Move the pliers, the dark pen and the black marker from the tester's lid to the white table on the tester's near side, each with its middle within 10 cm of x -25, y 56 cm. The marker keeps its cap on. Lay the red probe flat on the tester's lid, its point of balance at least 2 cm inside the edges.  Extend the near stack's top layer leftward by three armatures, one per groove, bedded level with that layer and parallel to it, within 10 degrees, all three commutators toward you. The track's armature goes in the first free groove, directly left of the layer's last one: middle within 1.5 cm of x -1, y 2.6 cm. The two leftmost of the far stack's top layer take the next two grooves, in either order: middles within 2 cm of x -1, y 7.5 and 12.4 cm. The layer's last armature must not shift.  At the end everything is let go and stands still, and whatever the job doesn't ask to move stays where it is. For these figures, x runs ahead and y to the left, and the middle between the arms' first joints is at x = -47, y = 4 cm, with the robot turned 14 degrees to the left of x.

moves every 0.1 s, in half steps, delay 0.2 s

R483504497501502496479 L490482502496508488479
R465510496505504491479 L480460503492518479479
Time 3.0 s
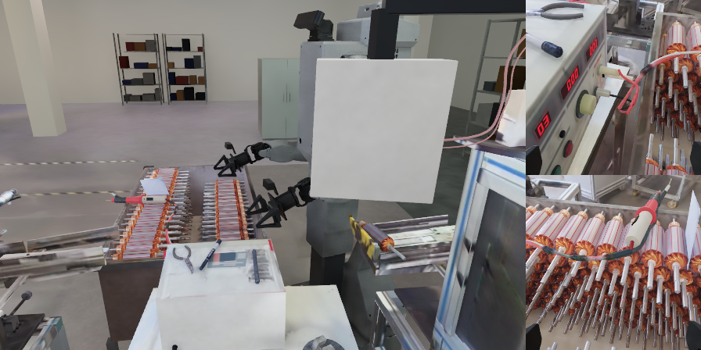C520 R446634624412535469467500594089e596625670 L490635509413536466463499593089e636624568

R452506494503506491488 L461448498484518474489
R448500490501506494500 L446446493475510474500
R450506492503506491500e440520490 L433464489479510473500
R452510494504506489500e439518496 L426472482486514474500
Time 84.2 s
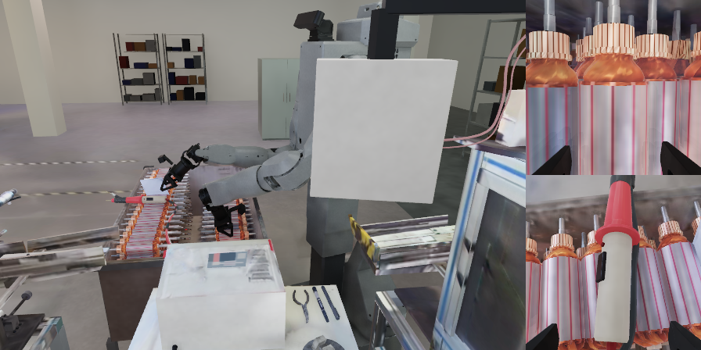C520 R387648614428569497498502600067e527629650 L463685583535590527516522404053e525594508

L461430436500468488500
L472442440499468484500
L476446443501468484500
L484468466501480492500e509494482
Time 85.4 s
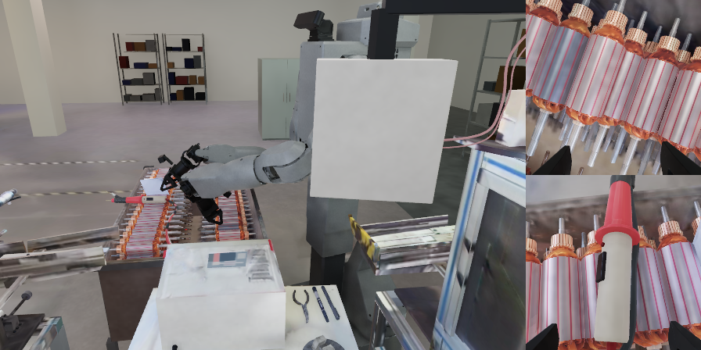C520 R387648614428569497498502600067e527629650 L454666568537584539546519413053e525586498

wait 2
L485488480500488490500
L469474459502476477500
L454470443504468475500
L447464440504468477500
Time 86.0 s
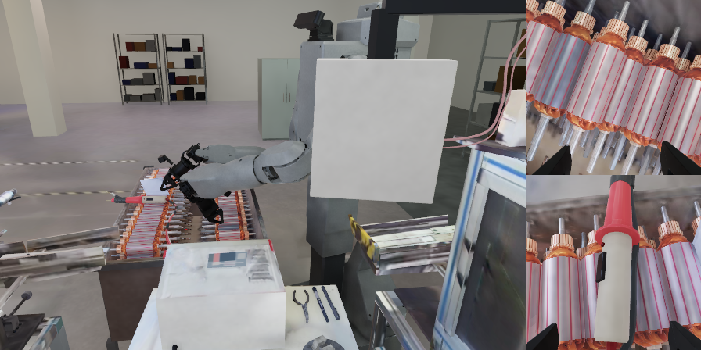C520 R387648614428569497498502600067e527629650 L454664566543580543553516417053e524585499

L450470445504468477500
L454478453503466479500e475478510
L453484463503464483500e477478510
L450484458499464484500
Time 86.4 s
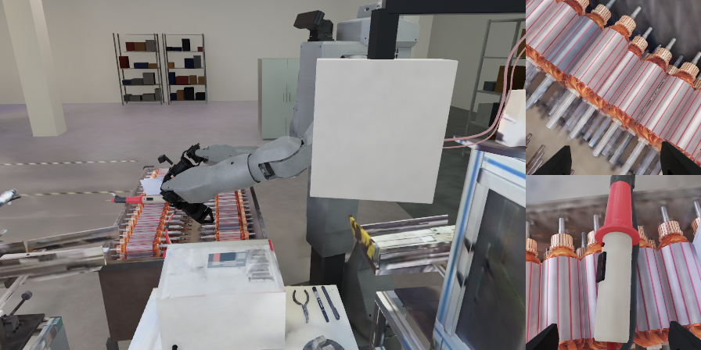C520 R387648614428569497498502600067e527629650 L444658555543571556573509433053e520582501

L447482462502462486500
L449488464500462486500
L454494465500462488500
L454498467500462488500
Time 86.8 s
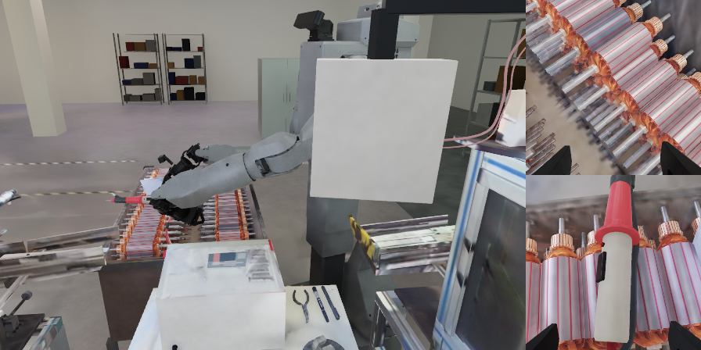C520 R387648614428569497498502600067e527629650 L435655547535566567588501453053e517580503

L452498469500462488500
L453500471498460488500e486492512
L453500475498460488500e488492510
L452498469498462488500
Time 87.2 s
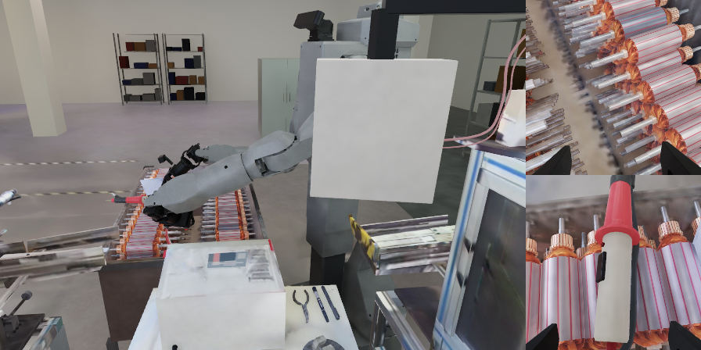C520 R387648614428569497498502600067e527629650 L426655541521563574597492479053e515580506

L449496472501462492500
L453498473499460492500
L459502474498460490500
L465502473498462490500
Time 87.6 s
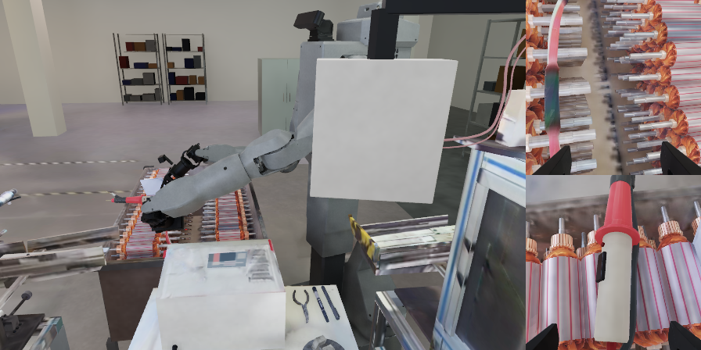C520 R387648614428569497498502600067e527629650 L417655536505563577599485506053e514580507

L467504471496462490500
L472510468496460488500
L477510471498460488500
L478508475498462488500
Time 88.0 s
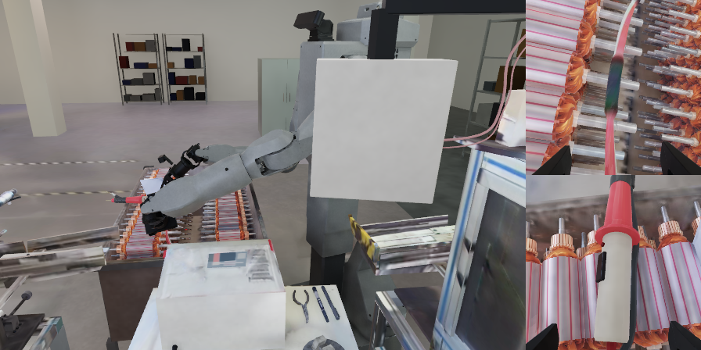C520 R387648614428569497498502600067e527629650 L409655532488565575592479532053e516580504

L482508477496462488500
L480508479494462489500
L485508480496462487500
L487510480496462487500
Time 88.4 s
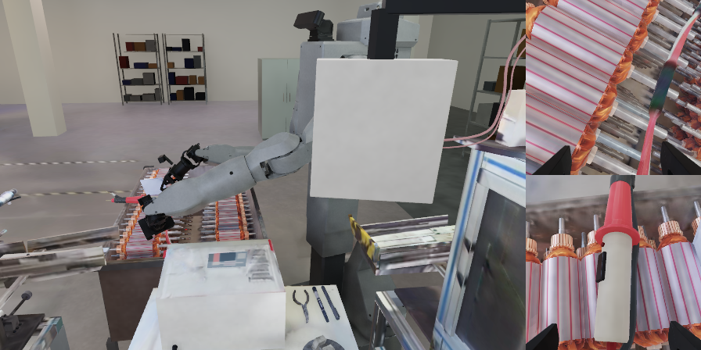C520 R387648614428569497498502600067e527629650 L404655529473568569578474556053e519581500

L491512481496464487500
L493514485496464487500
L494514487497464484500
L496512490497464482500
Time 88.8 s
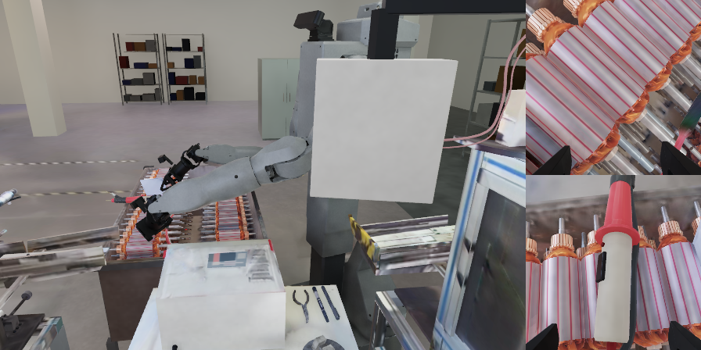C520 R387648614428569497498502600067e527629650 L400656525462573557557470576053e523582497

L496514490497464482500
L497512492499466484500e514530514
L499516492499464484500
L500520498501464482500
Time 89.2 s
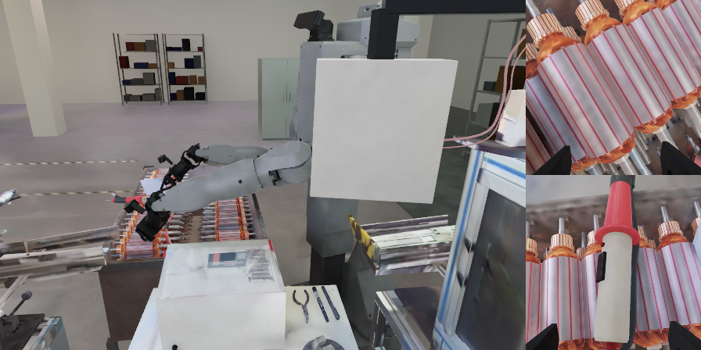C520 R387648614428569497498502600067e527629650 L397657522457578546532466588053e525586498

L501522508505468481500
L497518509505468483500
L493512507506466485500
L494514503505466483500e492510526
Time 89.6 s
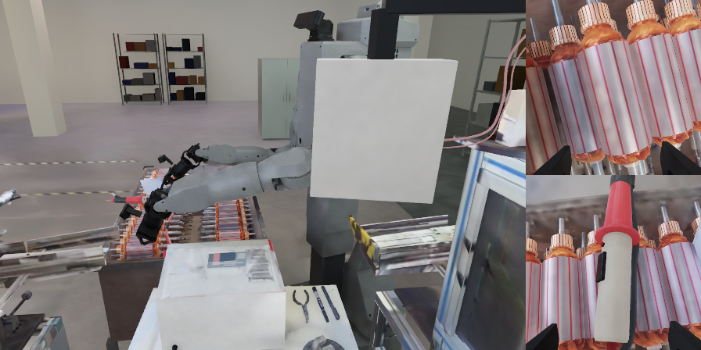C520 R387648614428569497498502600067e527629650 L396658520455582535504463593053e526591502

L501516506504480489500e494502511
L503510504
L499498494
L501498492
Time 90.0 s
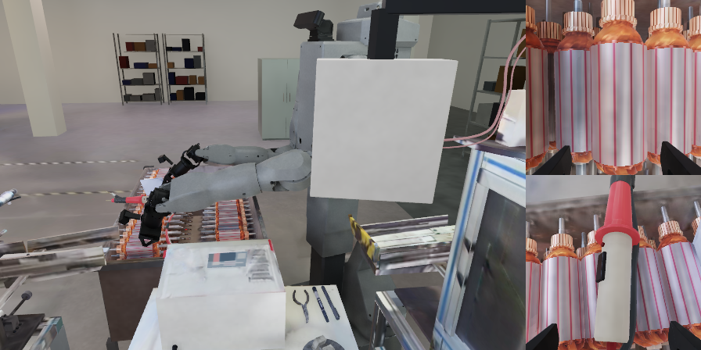C520 R387648614428569497498502600067e527629650 L395661522457585531487461591053e525593507

L501500494
L501500494
L501500494
hold
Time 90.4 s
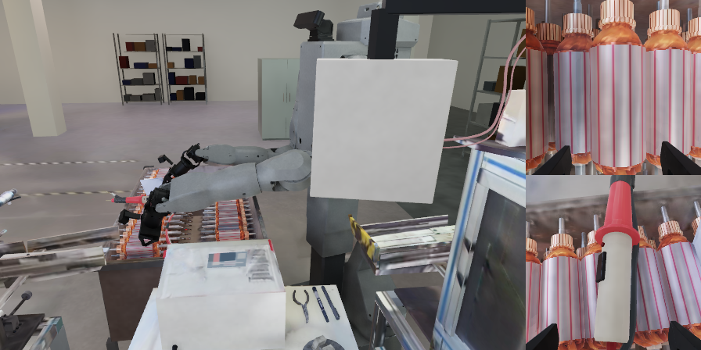C520 R387648614428569497498502600067e527629650 L395661521456585530487461591053e525594507

hold
hold
hold
hold
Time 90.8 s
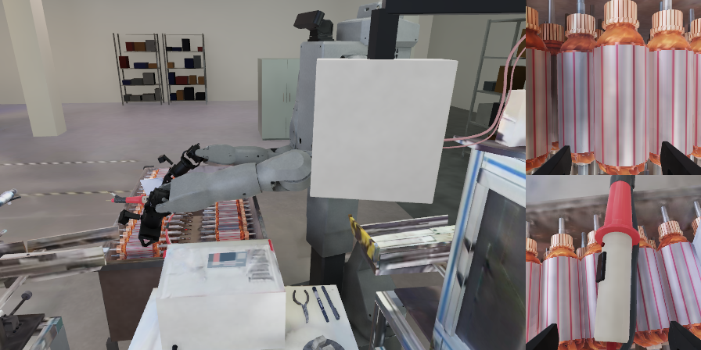C520 R387648614428569497498502600067e527629650 L395661521456585530487461591053e525593507

L493514505
L486528511
L478534516
L479534530500502498500
L477528530e460476537
L478520524e463476531
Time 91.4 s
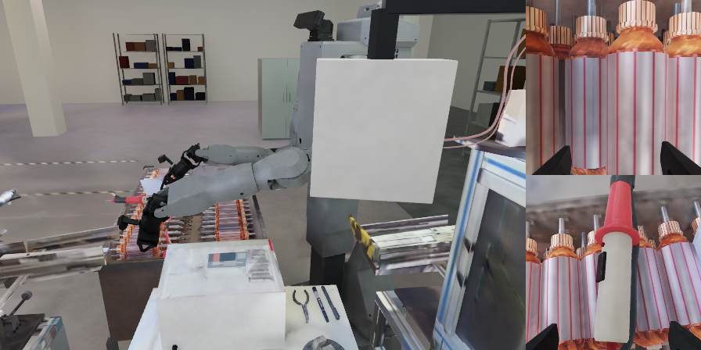C520 R387648614428569497498502600067e527629650 L393668521457585529486462591053e521592511

L481514509
L488506502
L493510505
L493512507
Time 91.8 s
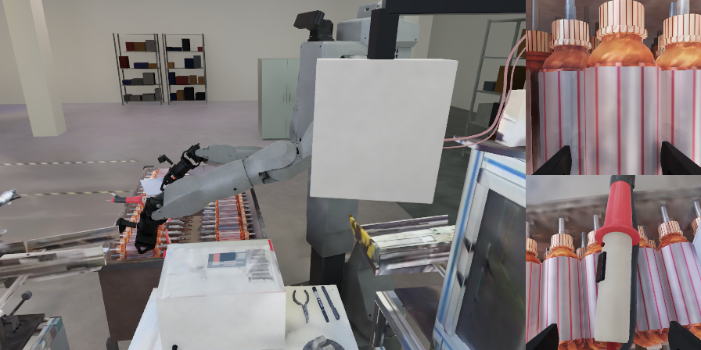C520 R387648614428569497498502600067e527629650 L390671524457585530487461591053e515589517

L493516505
L493516507
L493516507
L496514503
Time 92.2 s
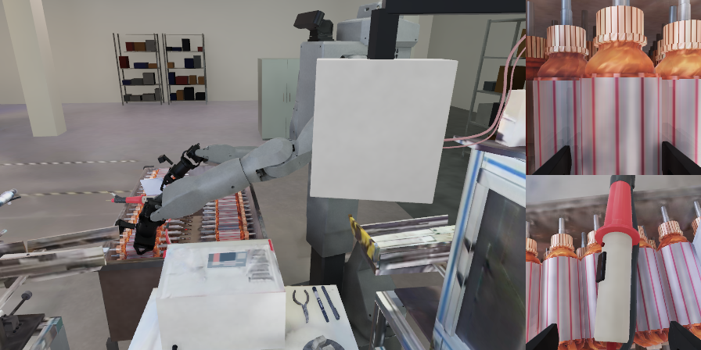C520 R387648614428569497498502600067e527629650 L388673525456585531487460591053e513587520

L498510502
L503508504
L503508504
L502508502
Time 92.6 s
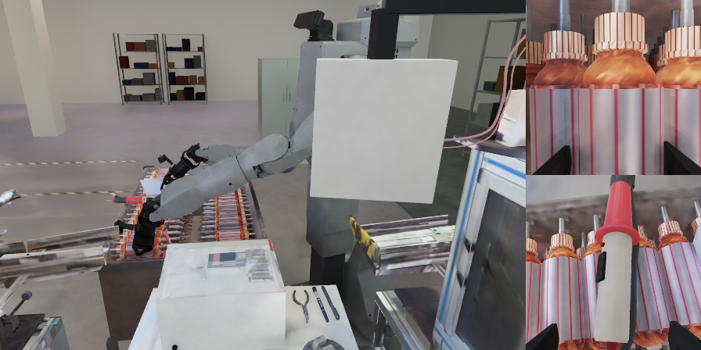C520 R387648614428569497498502600067e527629650 L387673525456585530487461591053e510586524

L502506502
L503506504
L505508503
L505508503
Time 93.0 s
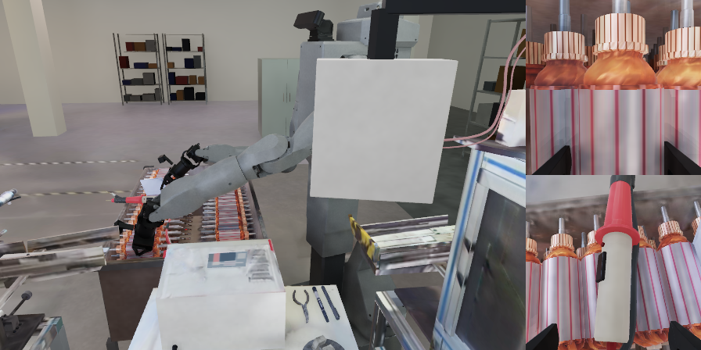C520 R387648614428569497498502600067e527629650 L387673525456585530487461591053e510586524

L504506501
L505508503500500498460
L504508501500500498460
L506508497498500498460
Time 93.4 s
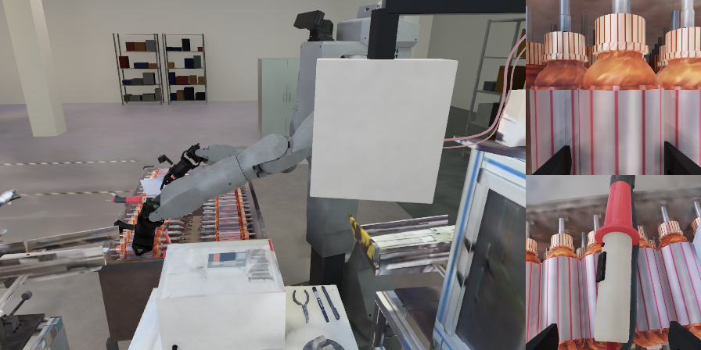C520 R387648614428569497498502600067e527629650 L387673526456585531487461591047e510586524

L504506497498500498460
L504508499500500498460
L504506501
L506506497
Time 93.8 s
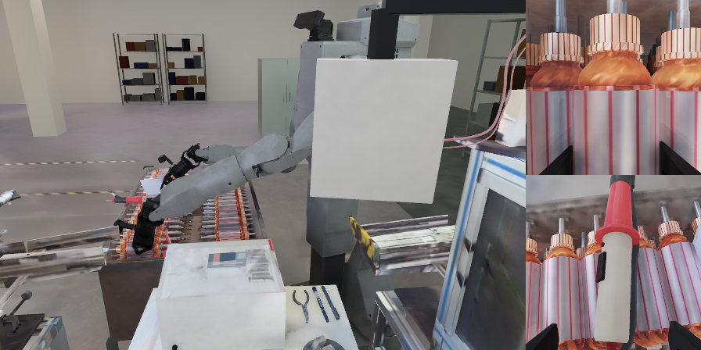C520 R387648614428569497498502600067e527629650 L387673526456584531487460591048e510586524

L506506497
L504506501
L502504502
L504504501
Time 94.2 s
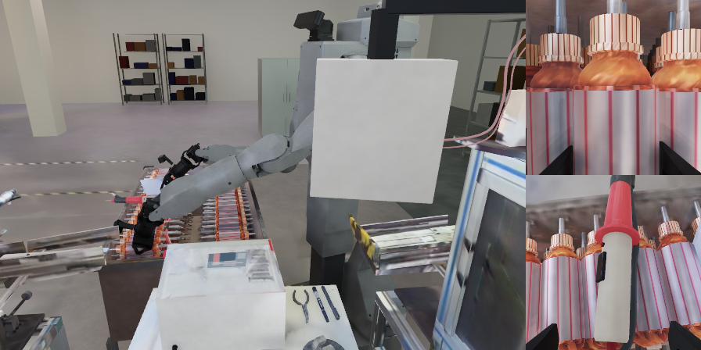C520 R387648614428569497498502600067e527629650 L387673526456585530487461591048e510586524

L504506497
L504506499
L506494497
L507484495498498500490
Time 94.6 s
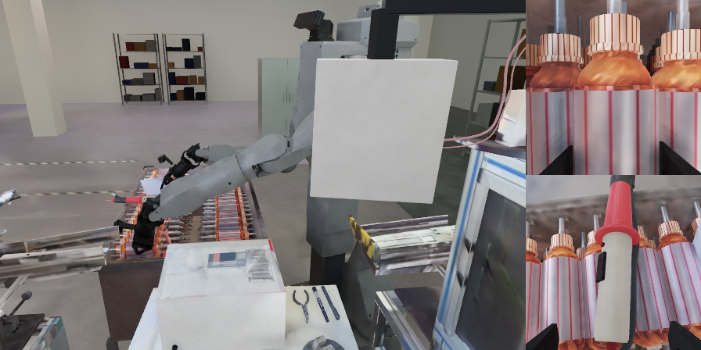C520 R387648614428569497498502600067e527629650 L387673526456584531487460591048e511586523

L507468493497496507490
L504450489496496511490
L479438485493494519490
L455426483490492528490
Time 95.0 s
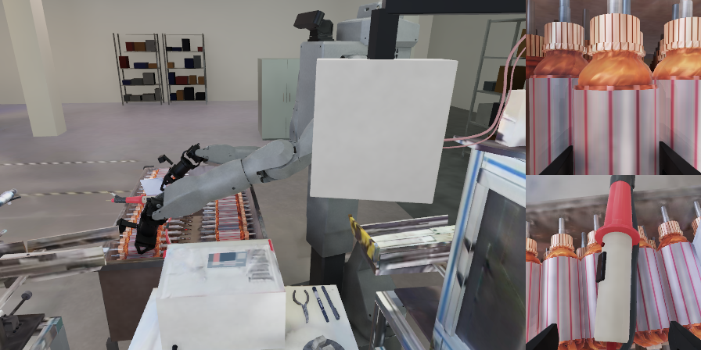C520 R387648614428569497498502600067e527629650 L390673526455586525486466593048e516590518

L426420482485490531490
L412416484487492529490
L415400488489494522490
L422382493489498518490
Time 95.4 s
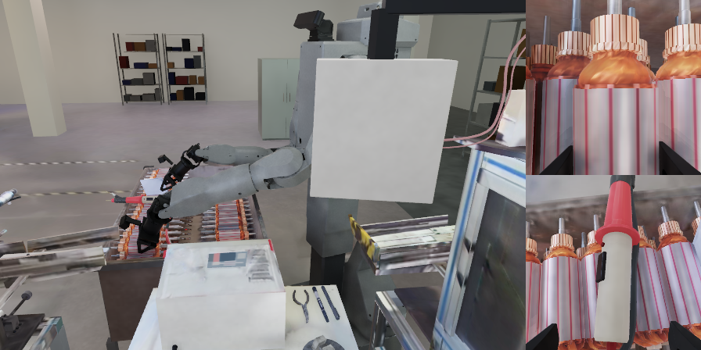C520 R387648614428569497498502600067e527629650 L387671524446583515485473595048e520593515

L432364503495504519490
L432366503499504520490
L435354509501508520490
L451358508499520518490
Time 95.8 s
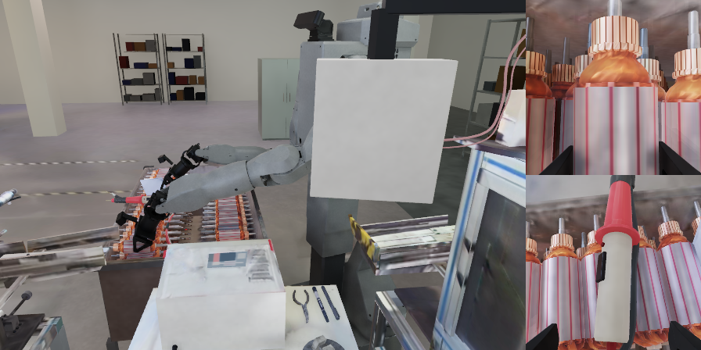C520 R387648614428569497498502600067e527629650 L384666523446584508485481597048e518591514

L463362518497534517490e490442439
L468368515497538517490e489434435
L466364504495534517490
L455374495499520518490
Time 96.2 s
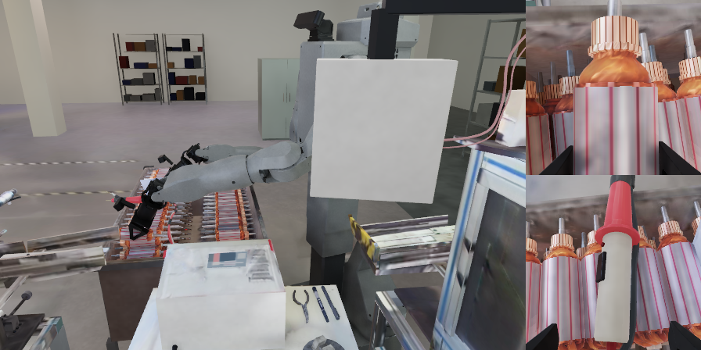C520 R387648614428569497498502600067e527629650 L386657526448584516505484599048e519586507

L451392496503506518490
L454410504505500515490
L460422517507502515490
L461426521508502513490
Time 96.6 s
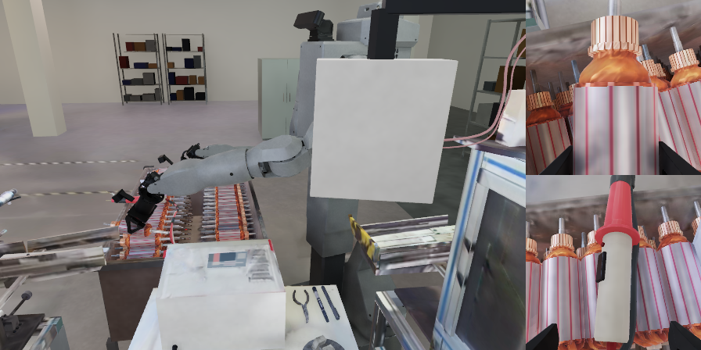C520 R387648614428569497498502600067e527629650 L385651522447584516512488599048e519582502

L460424517506502513490
L463430510504502513490
L470446505504502510490
L486474502
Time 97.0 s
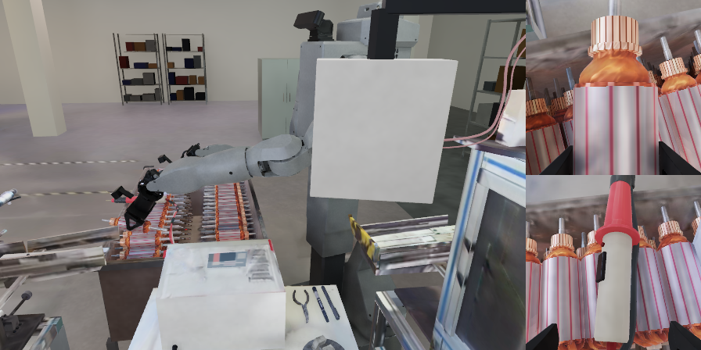C520 R387648614428569497498502600067e527629650 L382645525445581519513487598048e518581502

hold
L508516499
L508516501
L504508499
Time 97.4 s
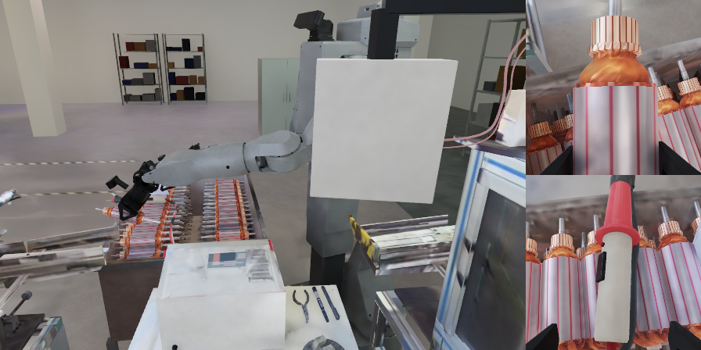C520 R387648614428569497498502600067e527629650 L379641525443579520514486598048e517579502

hold
L496492499
L496492501
L496492501
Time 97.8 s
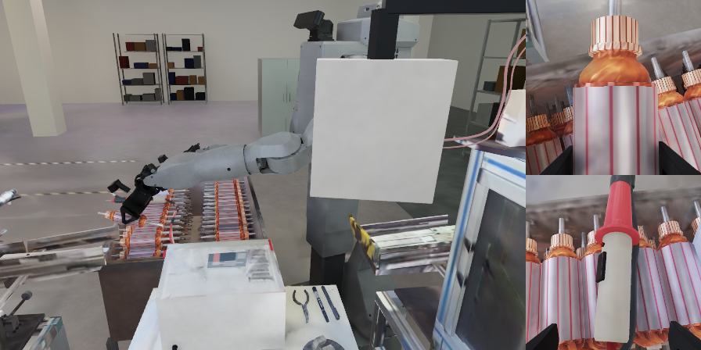C520 R387648614428569497498502600067e527629650 L381643525444580520514486598048e517579501

L512494510494516503490
L528496520490532504490
L538500524488540502490
L538502512487536504490
L533500505487534506490
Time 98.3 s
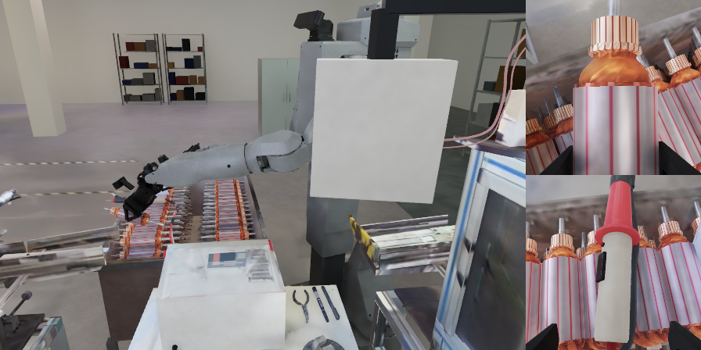C520 R387648614428569497498502600067e527629650 L385643531447581527533490594048e519577498

L535498504489536506490
L536498506487536506490
L534496509489536508490
L533496515491536508490
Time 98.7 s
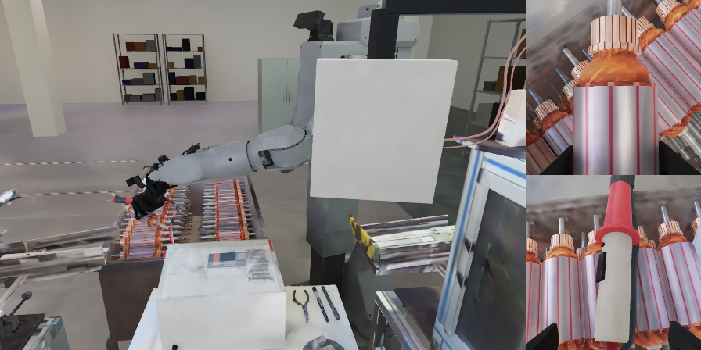C520 R387648614428569497498502600067e527629650 L393644533453582534557499582048e521572491

L533498517489536508490
L534502519489536508490
L536502520491536508490
L536502522491534508490e511502490
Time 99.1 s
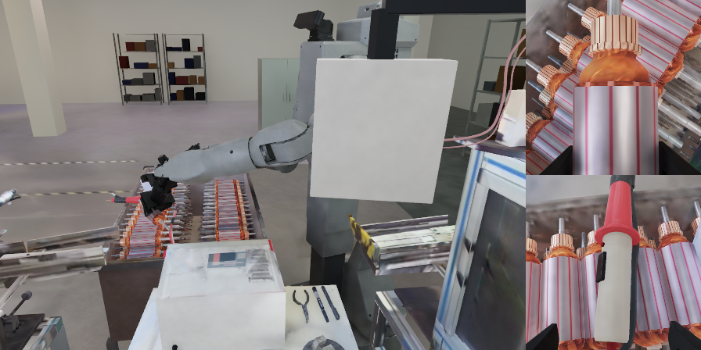C520 R387648614428569497498502600067e527629650 L400644539460582541578507562048e522568487

L535502527491534506490e511510494
L536508533491534506490
L542516536490534504490
L546516543490536504490
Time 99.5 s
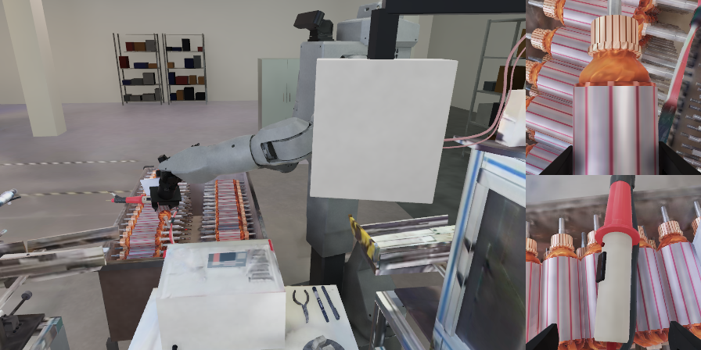C520 R387648614428569497498502600067e527629650 L408643545468583546592514537048e523567485

L540506548490536504490e503514506
L533502551489534506490e502520510
L532506560491530508490
L547520563490534504490
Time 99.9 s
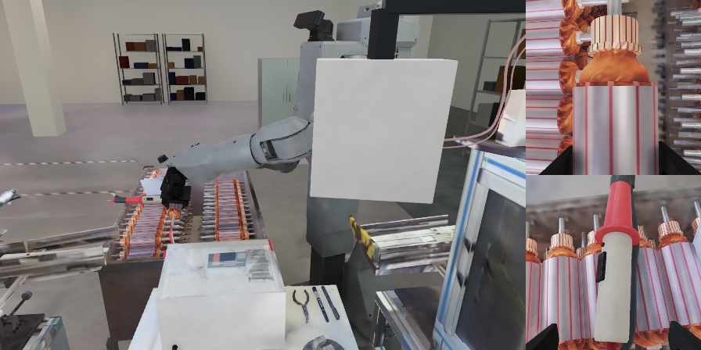C520 R387648614428569497498502600067e527629650 L416643554480587546598518509048e522566486

L553524560490538502490
L545520549492536503490e503528516
L535516539493534507490e507538515
L536524535499532506490
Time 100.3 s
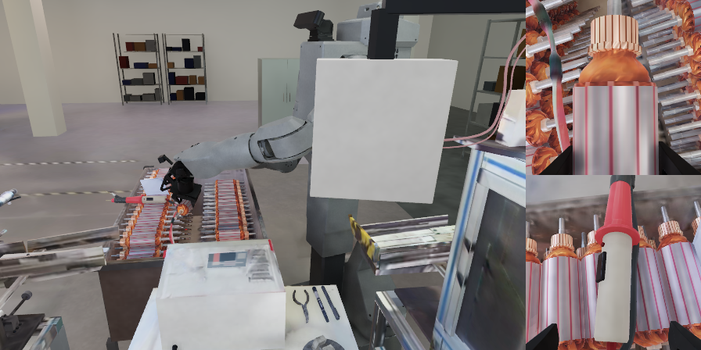C520 R387648614428569497498502600067e527629650 L427647565492590542596519478048e521567487

L552542530498534500490
L557548527498536498490
L549542524498536502490e512542514
L542536521500536502490e517550515
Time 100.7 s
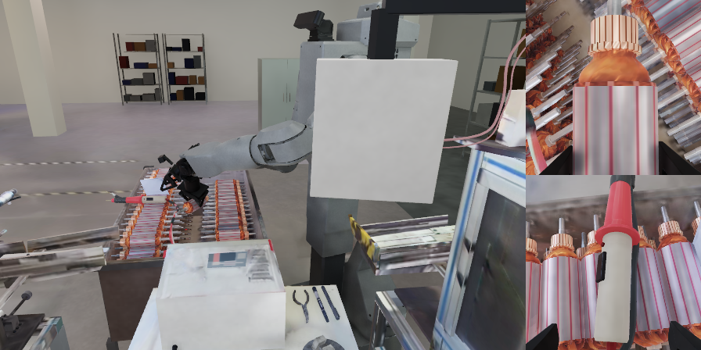C520 R387648614428569497498502600067e527629650 L435651569501591541586520452048e522571489

L544544523504532499490
L556556517503534495490
L555556511504536497490
L550552508504534497490e519544515
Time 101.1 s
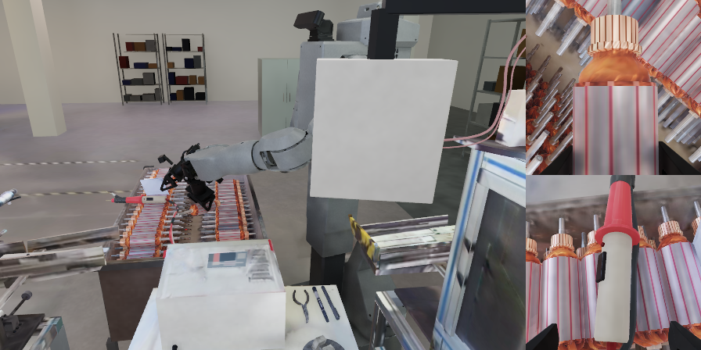C520 R387648614428569497498502600067e527629650 L443656571511592538568521429048e523576491

L548550506504534497490e521550517
L553558513506532497490
L563568516503536495490
L561570516503534495490
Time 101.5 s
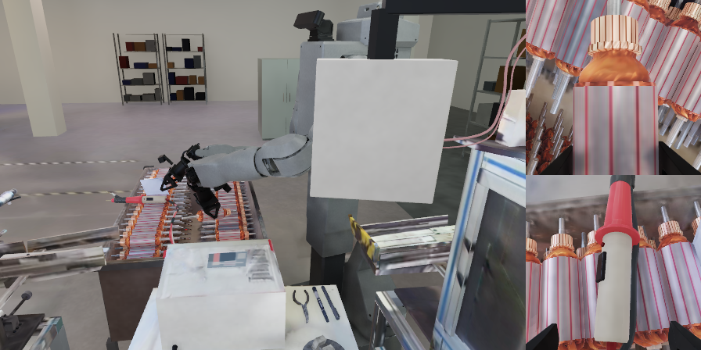C520 R387648614428569497498502600067e527629650 L451663569521592533545521413048e525581493

L556568517505532495490e518548525
L550570518505528495490e521554529
L552580520505522495490
L550584522505512493490
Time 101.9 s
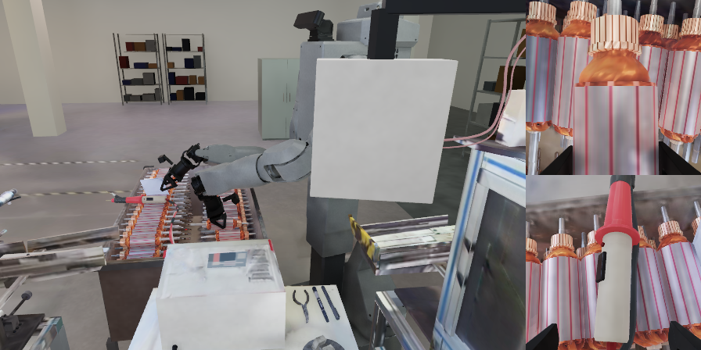C520 R387648614428569497498502600067e527629650 L459673568529592525520519404048e526586496

L541574526507502493490
L528562524505498495490
L520538523506496497490
L520532523506496497490
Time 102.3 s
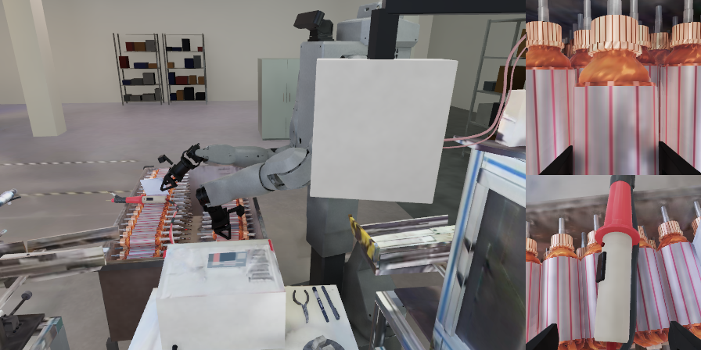C520 R387648614428569497498502600067e527629650 L464686569533592522512519403048e528592500

L520534523508494497490
L520538521506496497490
L524536520505496495490
L524532522505496495490
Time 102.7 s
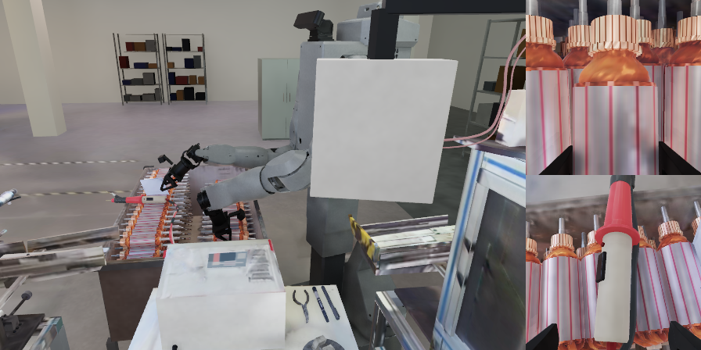C520 R387648614428569497498502600067e527629650 L464689569532592522512519403048e529594502

L524528522505498495490
L524528522505498495490
L526534520505498495490
L527532516503498495490
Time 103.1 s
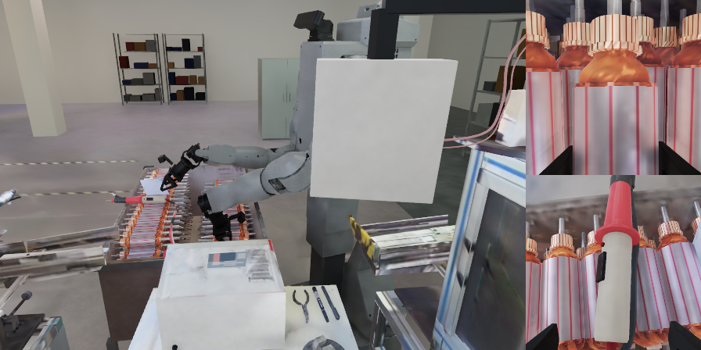C520 R387648614428569497498502600067e527629650 L464691570532592523513520403048e529595504

L528528510
L525524504
L525524502
L525524502
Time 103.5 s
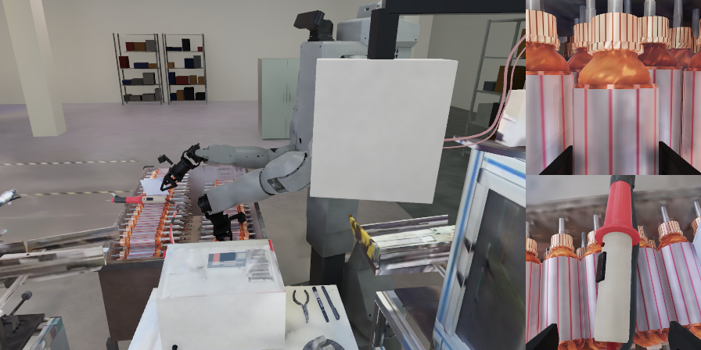C520 R387648614428569497498502600067e527629650 L465692572532591525513522403048e528595505

L522522500
L520520499
L513514496
L512514496
L508510499
